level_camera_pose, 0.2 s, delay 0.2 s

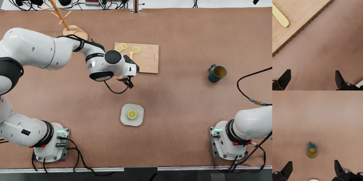R 579 553 634, -2 100 -6, 100 2 3, 88. L -72 944 421, 9 99 11, 68 2 -74, 89. Camera 1029, 0 93 36, 100 0 0
R645638409498600494600502503088 L482736355509599511568502426089

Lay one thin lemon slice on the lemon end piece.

L477737388510599507562499421089
